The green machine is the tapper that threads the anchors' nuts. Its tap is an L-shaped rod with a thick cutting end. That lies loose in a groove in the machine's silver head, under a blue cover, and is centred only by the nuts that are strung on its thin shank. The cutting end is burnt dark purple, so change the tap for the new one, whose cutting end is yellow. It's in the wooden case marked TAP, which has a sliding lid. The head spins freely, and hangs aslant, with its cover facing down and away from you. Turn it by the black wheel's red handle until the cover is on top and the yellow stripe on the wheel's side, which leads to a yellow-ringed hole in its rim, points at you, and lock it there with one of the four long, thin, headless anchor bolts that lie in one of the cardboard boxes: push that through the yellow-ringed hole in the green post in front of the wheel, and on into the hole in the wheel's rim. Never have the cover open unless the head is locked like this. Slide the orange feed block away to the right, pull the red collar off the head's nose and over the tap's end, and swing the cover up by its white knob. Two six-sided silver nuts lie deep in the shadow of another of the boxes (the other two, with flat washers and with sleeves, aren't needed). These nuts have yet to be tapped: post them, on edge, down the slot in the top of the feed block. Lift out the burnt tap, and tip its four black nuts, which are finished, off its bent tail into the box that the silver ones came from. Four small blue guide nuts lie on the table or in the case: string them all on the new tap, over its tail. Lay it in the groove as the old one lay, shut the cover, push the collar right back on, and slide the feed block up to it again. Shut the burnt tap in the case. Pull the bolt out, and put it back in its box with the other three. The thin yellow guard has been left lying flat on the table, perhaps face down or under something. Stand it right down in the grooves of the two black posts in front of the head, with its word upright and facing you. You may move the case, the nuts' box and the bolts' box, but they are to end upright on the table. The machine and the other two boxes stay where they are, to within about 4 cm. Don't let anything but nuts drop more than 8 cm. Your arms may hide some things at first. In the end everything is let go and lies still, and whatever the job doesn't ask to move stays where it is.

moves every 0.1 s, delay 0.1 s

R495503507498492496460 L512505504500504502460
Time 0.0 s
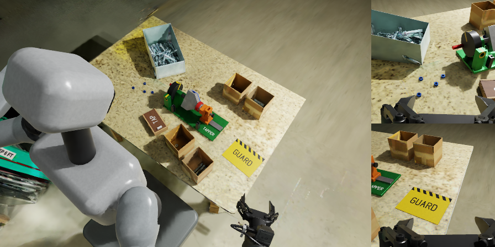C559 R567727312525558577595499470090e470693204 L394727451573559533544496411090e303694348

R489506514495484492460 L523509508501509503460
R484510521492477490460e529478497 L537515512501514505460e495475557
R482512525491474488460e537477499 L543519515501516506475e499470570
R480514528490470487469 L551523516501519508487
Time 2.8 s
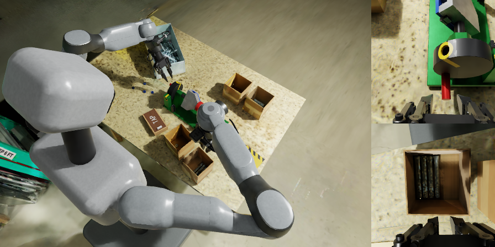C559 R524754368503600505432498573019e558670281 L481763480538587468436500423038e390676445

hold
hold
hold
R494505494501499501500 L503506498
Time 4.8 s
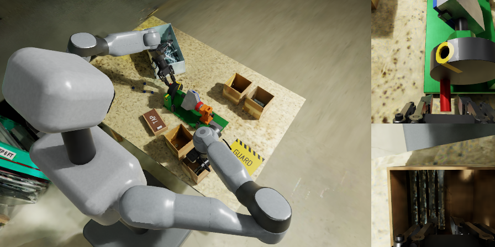C559 R520783363501600508431494572019e558674281 L485773476538587468436500423038e393678445

R499508499
R499505499
R499502499 Le502495500
Le502495500
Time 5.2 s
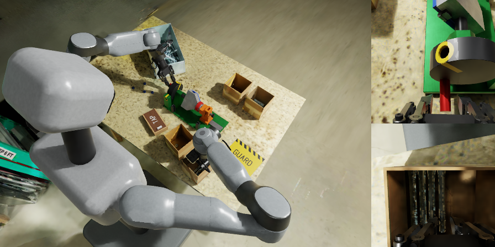C559 R520785363501600508431495572019e558675281 L485773476538587468436499423038e394678445

hold
hold
hold
hold
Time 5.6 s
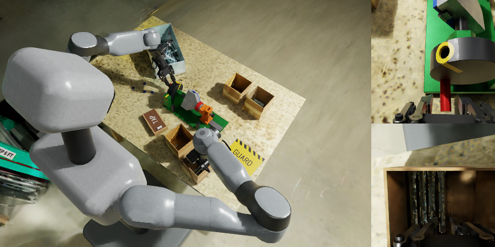C559 R520785363500600508431495572019e558675281 L485773476538587468436500423038e394677445

hold
hold
hold
hold
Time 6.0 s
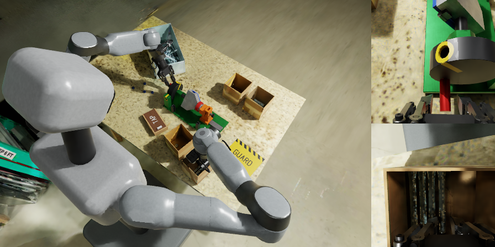C559 R520785363500600508431495572019e558675281 L485773476538587468436500423038e394677445

R500500500500500500480 L500500500500499500462
R500500500500500500480 L500500500500499500462
R500500500500500500488 L499500499499500500474
R500500500500500500491 L499500500500500500486
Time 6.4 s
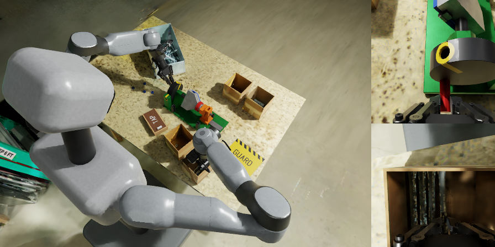C559 R520785363500600508431495572009e558675281 L485773476538587468436500423016e394677445

R500500500500500500491 L499500500500500501485
R500500500500500500491 L499501500500500501485
hold
hold
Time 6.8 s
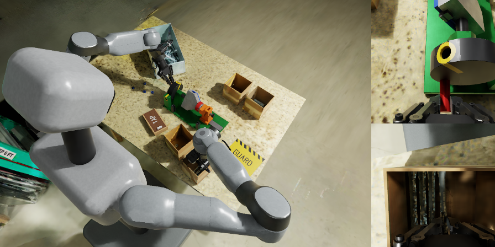C559 R520785363500600508431495572009e558675281 L485772476538587468436499423016e394677445

hold
hold
R500492500 L501494502
R500484500 L503487505
R501478502 L503480504
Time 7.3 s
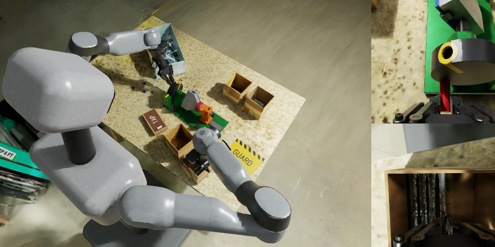C559 R519784363500600507431495572009e558674281 L485772477537587468436499423016e394676445

R502476503 L501478502
R502472503 L497480497
R503468503 L494481494
R503464503 L492484490
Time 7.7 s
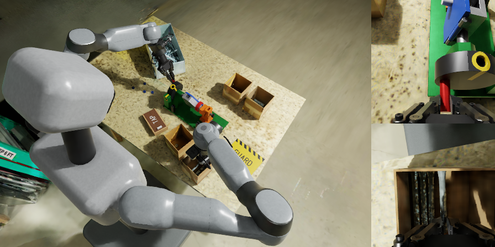C559 R519774363500600507431495572009e557671279 L485763477537587468436499423016e393673445

R503462503e497478495 L490487488
R503460504e496475496 L489492487
R504459503 L488495487
R495466510501508505491 L493498492
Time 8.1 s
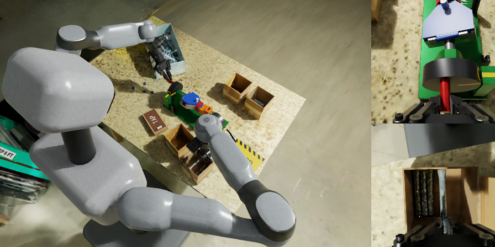C559 R520760363499600507431495572009e556664277 L482759472537587468436499423016e386669445

R485474517501517512491 L497500497
R480484524500524517491e499489508
R475490527500528520491e500492508 Le501494500
R476494527498529520491 Le501494500
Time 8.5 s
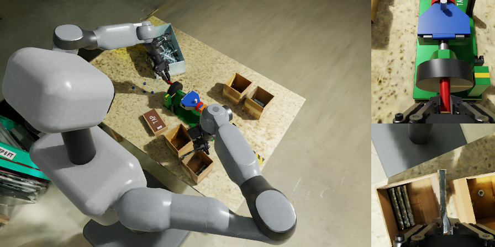C559 R511751370481598510456483588009e556661278 L480758471537587468436499423016e384668445

R474495527498529521491
R472497528497528522491
R472497528496528522491
R472498530495528522491
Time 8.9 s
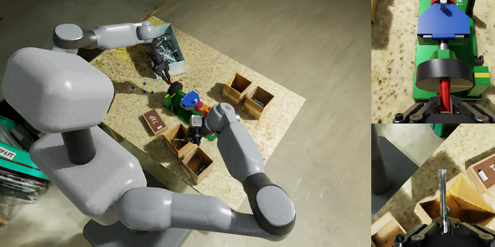C559 R499749381458589519503480598009e557663280 L480758471537587468436499423016e384667444

R470498530494527522491
R470500531492527523491
R470501532492526523491
R471503532490525523491
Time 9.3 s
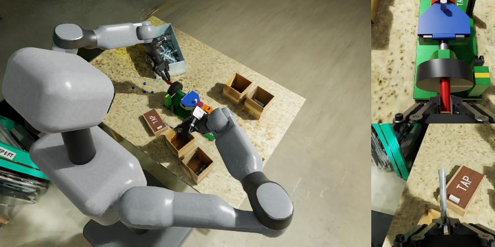C559 R487747395441574533546498589009e558669284 L480758471537587468436499423016e384667444

R470504531489525523491
R472505532487524523491
R471507531486523524491
R474509532484523523491
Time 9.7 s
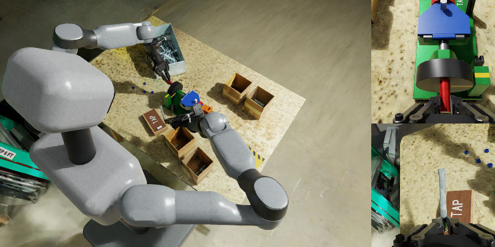C559 R476748408433559545571531563009e558677291 L480758471537587468436499423016e384667444

R475512530482522522491e498514530
R477513530480520521491e496509535
R479517528478519519491
R481519528476519518491
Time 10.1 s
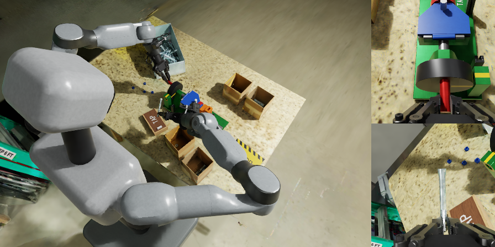C559 R468753421432552552570567524009e557684302 L480758471537587468436499423016e384667444

R482520527475518517491 Le502495500
R485519526476516515491 Le502494499
R487519523477514513491
R491514518483511509491
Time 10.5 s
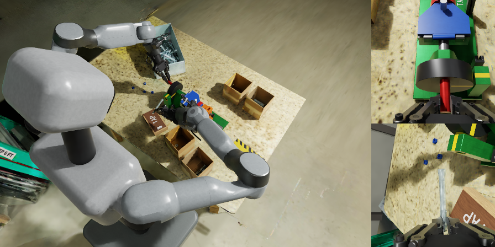C559 R463762430433555550553582479009e554689314 L480758471537587468436499423016e385666444

R494509515489508506491
R496504508495504503491
R499500505
R500499502
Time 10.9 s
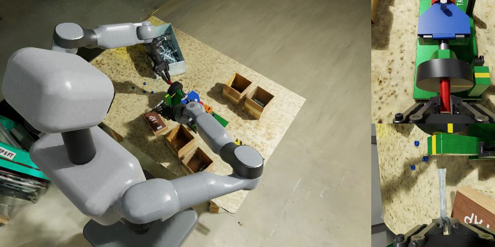C559 R460766434434557548544582463009e551691321 L480758471537587468436499423016e385666444

R501498502e499505499
R500498502
R500498502
hold
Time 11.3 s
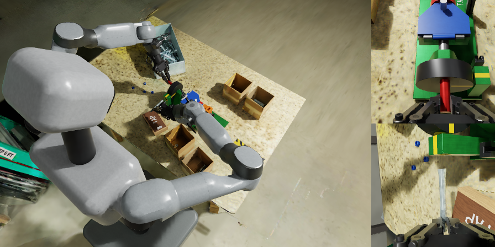C559 R460765435434557548544582463009e551692321 L480758471537587468436499423016e385666444

hold
R504499503
R507499505500501500491
R508499506
R507498506499502501491e499514495
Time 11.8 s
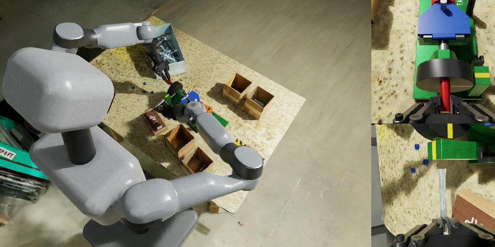C559 R462765436434557548544582463009e551692321 L480758471537587468436499423016e385666444

R504498504e499514495
hold
hold
hold
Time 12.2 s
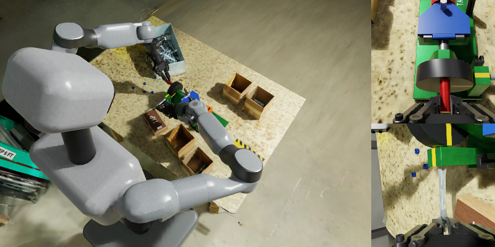C559 R463765437434557549543582462009e551695320 L480758471537587468436499423016e385666444

hold
R502501502
R504501504
R504500506
R503499506e497512500
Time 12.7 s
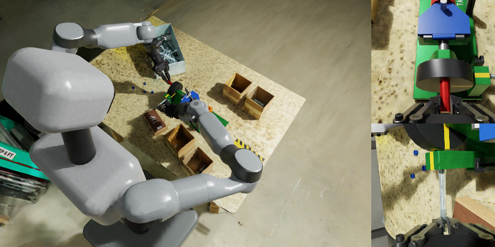C559 R465765438434557549543582461009e551696320 L480758471537587468436499423016e385666444

R506499509e496514500
R507500511
R507500510
R506500510
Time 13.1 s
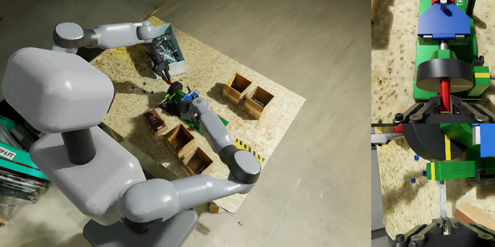C559 R467765441434557549543582461009e550699320 L480758471537587468436499423016e385666444

R506499509
R505499508e496510503
R506499509e496511503
R506500511
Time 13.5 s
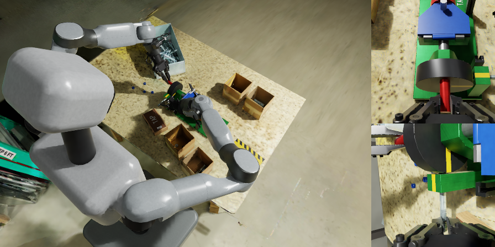C559 R470765444434558549543582462009e549700322 L480758471537587468436499423016e385666444

R507500511
R507500511
R504499508
R501499504
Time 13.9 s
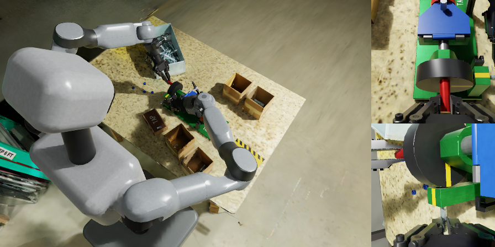C559 R473765447434557549543582461009e548701324 L480758471537587468436499423016e385666444

hold
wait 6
R499500500500499500540 L500500500500500500529
R499500500500499500540 L500500500500500500529
R500500500500500500537 L502498499499500499525
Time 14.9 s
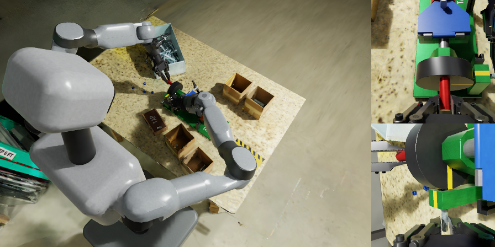C559 R473765448434557549543582462023e547701325 L479759471537587469436499423027e385666444

R501501499500500500518 L504497496499500499509
R501501499500500500506 L504498497
L503499497
L502499499
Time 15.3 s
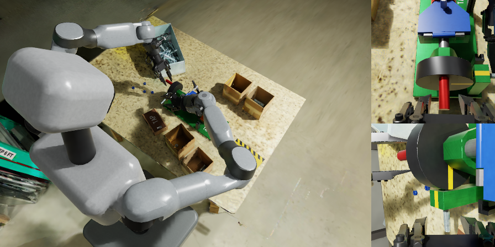C559 R473765448434557549543582462051e547701325 L480759471537587468437499423043e385666444

hold
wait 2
R508493494 L496491503
R516485487501500499500 L492481506
R525479482510498492500 L486474498502502500500
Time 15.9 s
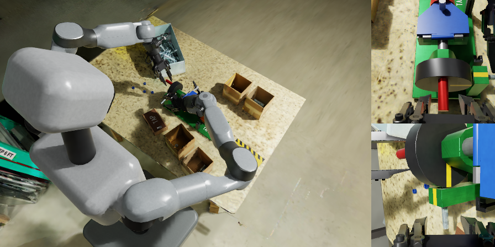C559 R474764446434557548543582462051e549700322 L479757471537587467436498423043e383665444

R526476479518495485500 L481474487503504501500
R526477477522493480500 L482491462504508502500
R526478477525491478500 L484507444504509502500
R528482478525488477500e511478458 L486518432503510502500
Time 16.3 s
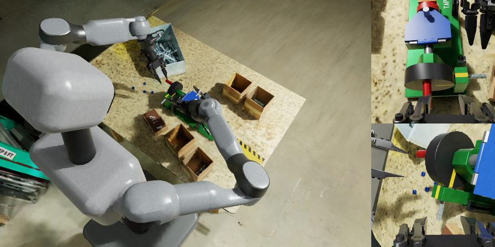C559 R483756438442558558564576488051e554696308 L473750463534589470432502427043e375660442

R532487479523487476500e509474462 L487519434503510502500
R540491482520484474500 L488522436504510503500
R545493485518481474500 L487525438504511504500
R554496491513478475500 L486527446503510505500
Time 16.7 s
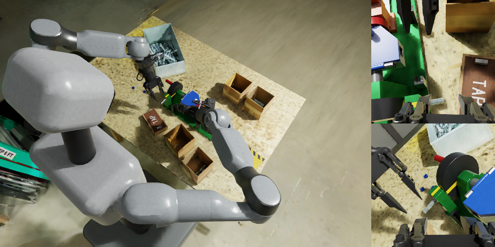C559 R495751430448556564584546528051e557688295 L469759439528592472423504436043e368659441

R560498495509477475500e502467507 L486527454504509507500
R567499501504475474500e501462525 L488523467503507506500
R567502501500473473500 L491517476502506505500
R557507507497479477500 L494510490501502503500
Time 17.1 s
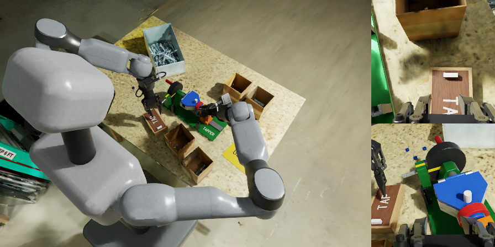C559 R518753426448569550577513563051e558677298 L465768423517595474416500446043e372659442

R545514508494483480500 L497504495
R518518510496490489500 L498501501
R498517513499497496500 L498501501
R493513506 L498501501
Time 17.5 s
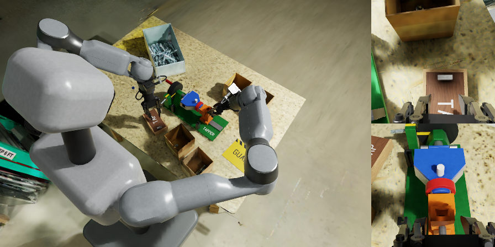C559 R532758428456582537565500576051e555671312 L464769421516595474415499447043e374659442

R496505503
R500499503
R499499502
R499499502
